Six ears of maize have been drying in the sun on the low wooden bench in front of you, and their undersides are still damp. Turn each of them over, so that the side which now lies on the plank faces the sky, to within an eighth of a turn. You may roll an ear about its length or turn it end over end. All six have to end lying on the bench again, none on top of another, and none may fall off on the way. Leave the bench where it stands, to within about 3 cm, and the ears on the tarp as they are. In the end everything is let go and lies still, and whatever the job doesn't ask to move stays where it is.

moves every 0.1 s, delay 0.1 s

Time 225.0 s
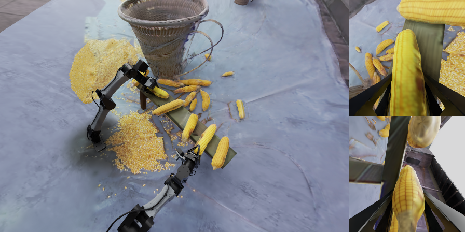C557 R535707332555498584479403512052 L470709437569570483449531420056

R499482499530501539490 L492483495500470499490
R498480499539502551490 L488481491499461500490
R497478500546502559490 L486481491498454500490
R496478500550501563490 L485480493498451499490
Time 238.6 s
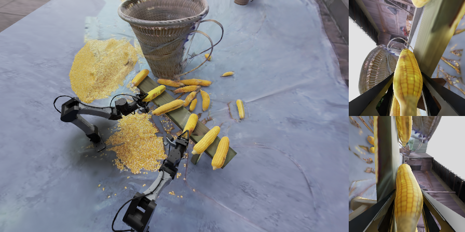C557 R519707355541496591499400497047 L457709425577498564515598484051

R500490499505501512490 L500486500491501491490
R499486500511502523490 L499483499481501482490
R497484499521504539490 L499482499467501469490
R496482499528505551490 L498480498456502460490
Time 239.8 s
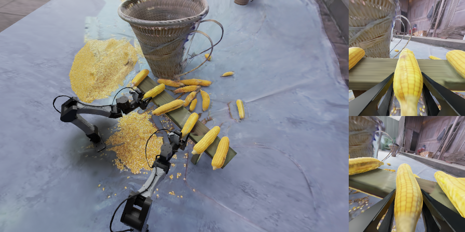C557 R516706357560501580580492440046 L458707427575503567566487426051

R502478498555508556490 L498481491444504445490
R502479498556508555490 L499483491443504445490
R501480498558507554490 L499484491443504446490
R500480498560507552490 L498486491444504446490
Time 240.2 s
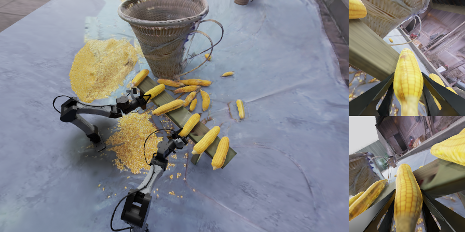C557 R516707358568501573557561445046 L458707427575503566544423454051

R500482499554506544490 L499489491451504452490
R501483499548505537490 L498491492458504459490
R501483499533503524490 L497492493473503472490
R500482499521501513490 L496493494485502483490
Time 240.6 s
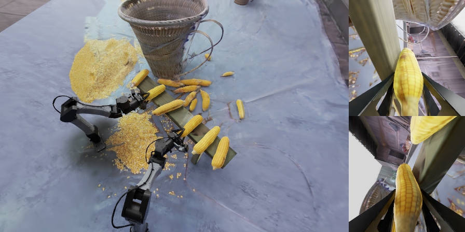C557 R516708358575499566515598484046 L459706426577502564501400501051

R499482499512500505490 L495494495493501491490
R499482500508500502490 L495495496497501495490
R498483501506500500490 L495495496499500496490
R498482501505499499490 L495495496
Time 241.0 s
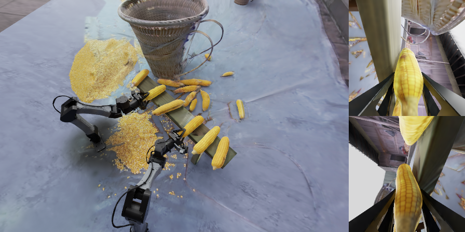C557 R516708357576499565509599491046 L459706426577501564495400508051

R498484500504499498490 L495495496
R499486500503499498490 L496493497
R499489499 L497492497
R499491499 L498493498
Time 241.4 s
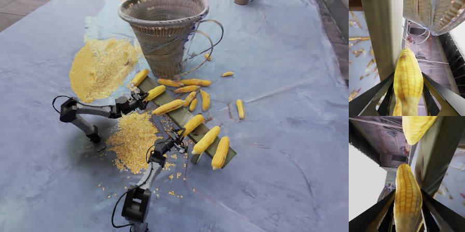C557 R516706358576497565510599494046 L458706426577500564494401508051

R500493499 L498496499
R500493498
R500494498
R500494499
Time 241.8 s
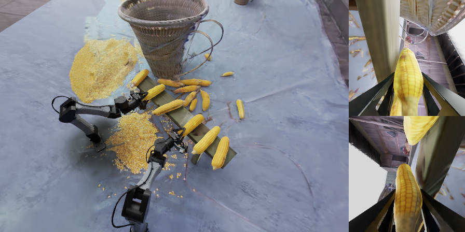C557 R516705358576497565510599494046 L457704426577499564492401508051

R500495499
R500495499
R500495499
R500495499
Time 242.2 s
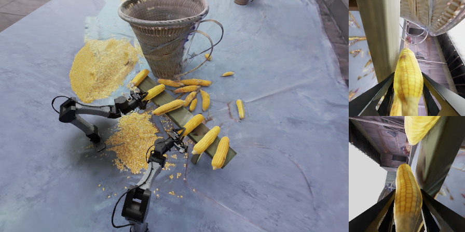C557 R516705358576496565511599493046 L457705426577499564493401508051

R500495498
R500496499
R500498499
hold
